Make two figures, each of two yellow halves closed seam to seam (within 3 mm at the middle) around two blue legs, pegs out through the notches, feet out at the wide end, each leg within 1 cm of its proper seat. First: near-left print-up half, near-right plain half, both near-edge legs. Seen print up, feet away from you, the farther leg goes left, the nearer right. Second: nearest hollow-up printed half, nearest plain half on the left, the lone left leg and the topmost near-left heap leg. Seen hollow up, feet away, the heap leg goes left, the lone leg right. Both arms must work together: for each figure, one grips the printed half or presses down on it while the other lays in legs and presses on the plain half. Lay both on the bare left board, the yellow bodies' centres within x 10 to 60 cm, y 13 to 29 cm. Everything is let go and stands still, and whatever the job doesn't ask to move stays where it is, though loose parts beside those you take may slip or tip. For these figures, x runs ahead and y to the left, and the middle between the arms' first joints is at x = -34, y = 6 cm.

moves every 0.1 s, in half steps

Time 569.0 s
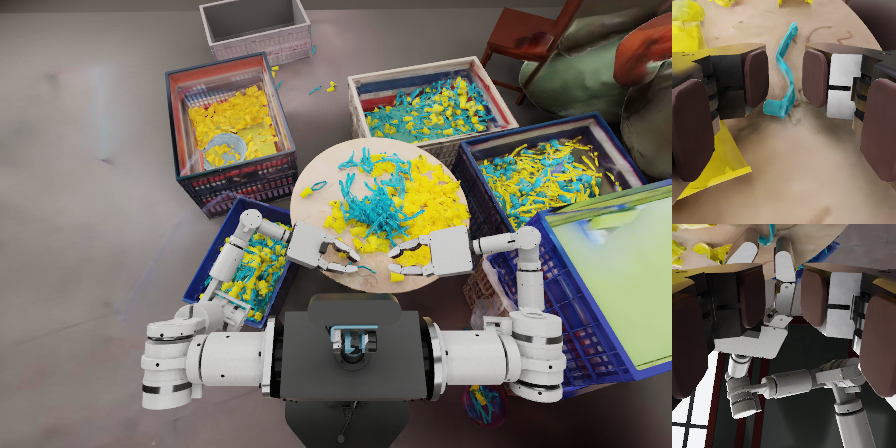C563 R550806372416554504500507400033e650795302 L518834379588543480477501403034e396792326

L501500501500500500496
L501502499500500500495
hold
hold
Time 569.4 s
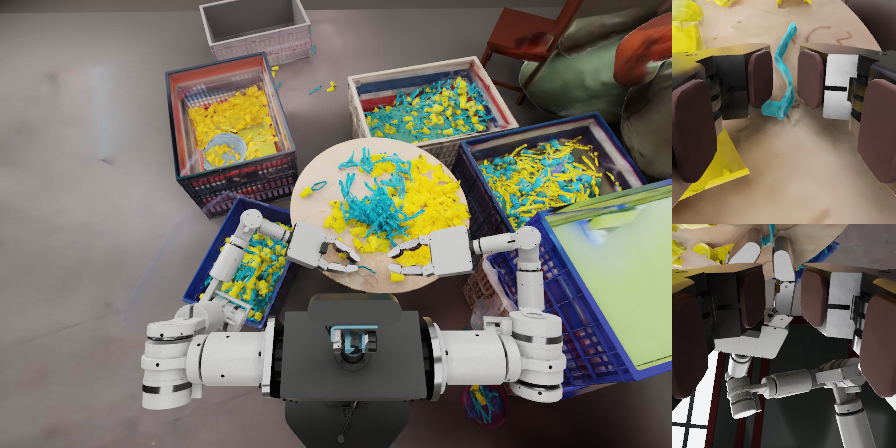C563 R550806372416554504500507400033e650795302 L519834379588543479477501403027e396792326

L501500501500500500496
L501502501500500500493
L500502500
hold
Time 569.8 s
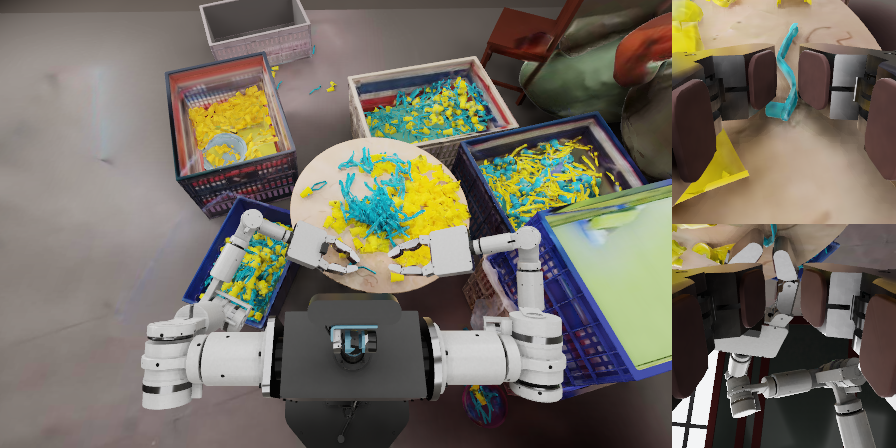C563 R550806372416554504500507400033e650795302 L519834379588543479477501403021e396792326

hold
hold
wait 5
L500500500500500500495
L500498500500500500495
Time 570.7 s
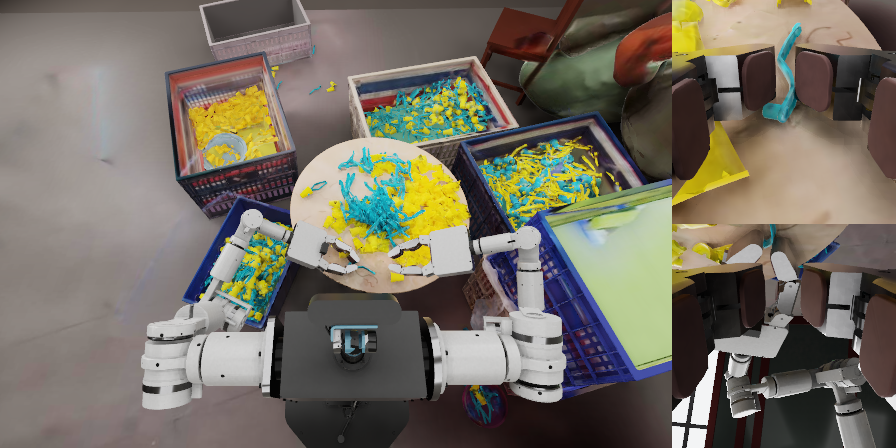C563 R550806372416554504500507400033e650795302 L519834379588543479477501403016e396792326

hold
hold
hold
L500498500
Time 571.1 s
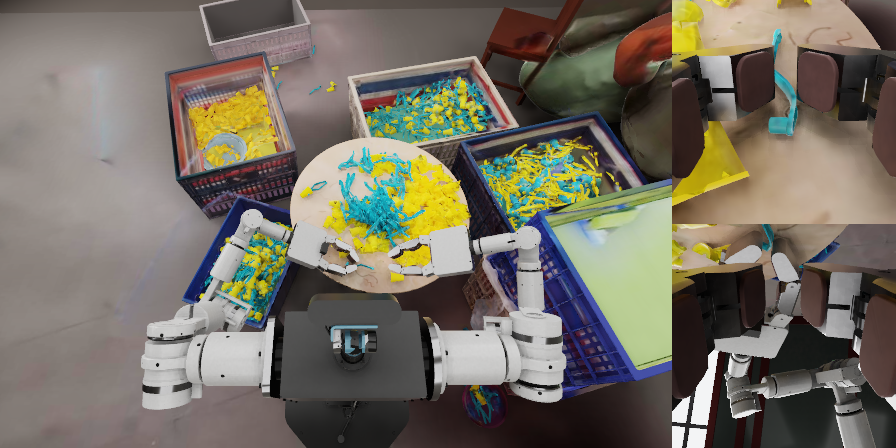C563 R550806372416554504500507400033e650795302 L519834379588543479477501403015e396793326

L500494500
L500490500
L500486500
L500482500
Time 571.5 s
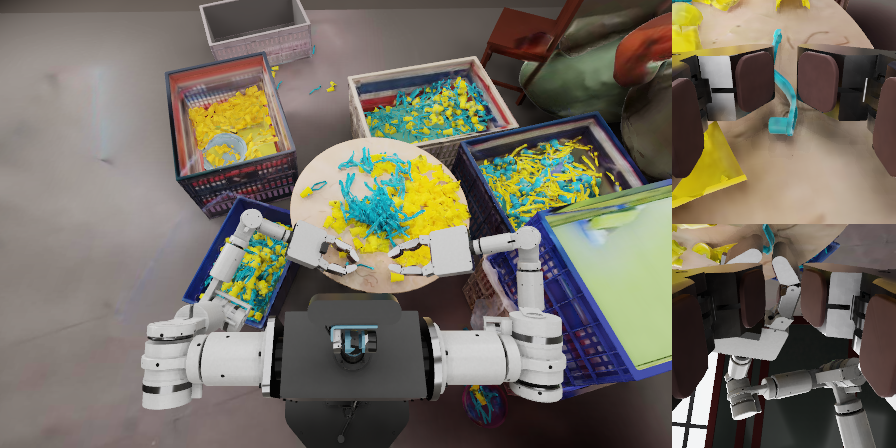C563 R550806372416554504500507400033e650795302 L519833378588543479477500403015e396792326

L500488500
L500496500
hold
hold
L499492501494498497500
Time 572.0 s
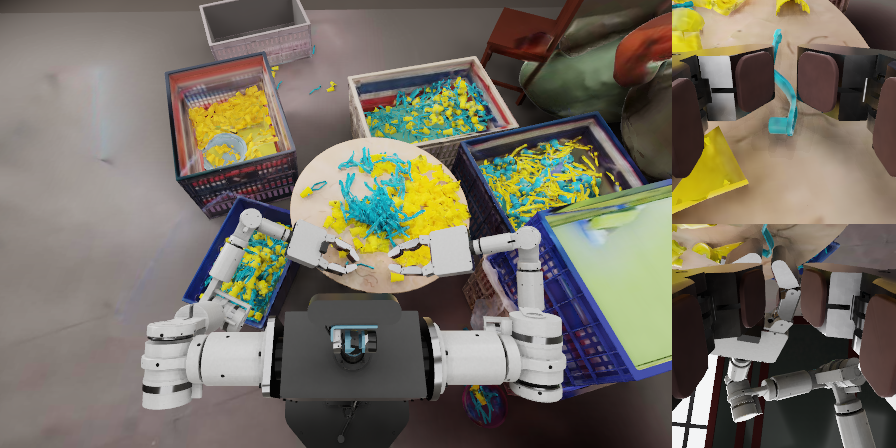C563 R550806372416554504500507400033e650795302 L519832378588543479477500403015e396792326

L499486501488496495500
L500478503479490492500
L500470503474488492500
L499472499459484494500
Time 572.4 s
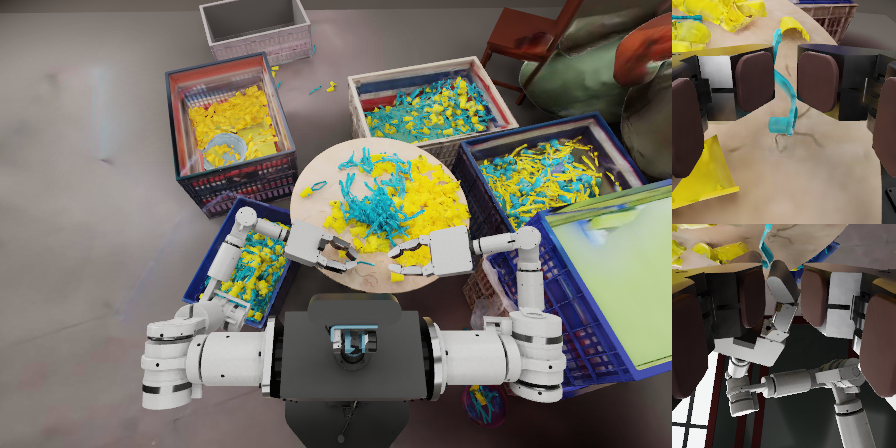C563 R550806372416554504500507400033e650795302 L518826379591535479484483403015e396793325

L497476500448482496500
L497482500440482503500
L497486500435482505500
L497488500432482508500
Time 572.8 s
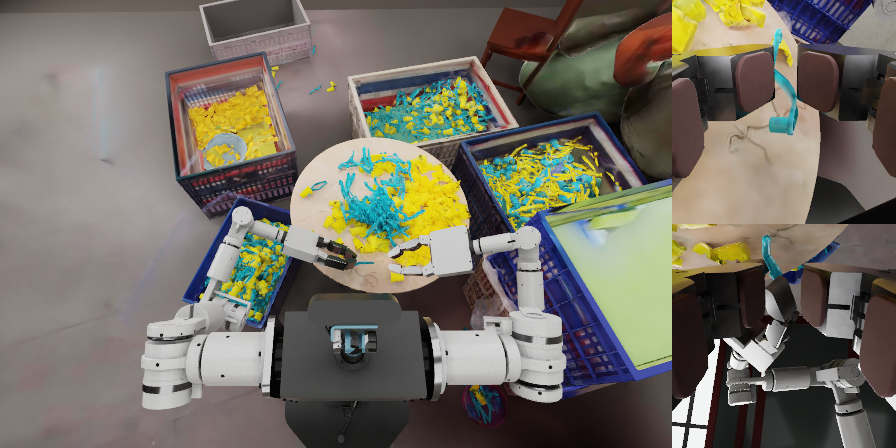C563 R550806372416554504500507400033e650795302 L518823378594526477498440420015e396793325

L496492501430482509500
L497492500432482508500
L496494498432482508500
L494494500432482508500
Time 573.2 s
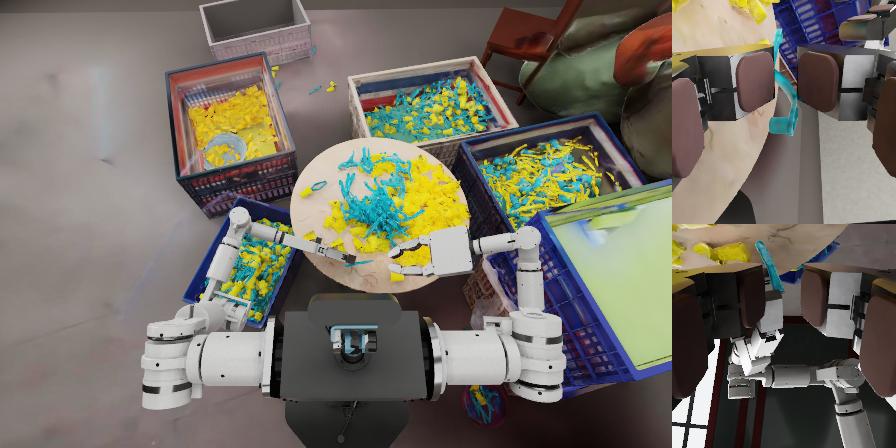C563 R550806372416554504500507400033e650795302 L517820378595521478511408462015e396793324

L496496498432482508500
L497498497430484509500
L497502497430486509500
L497504500430488509500
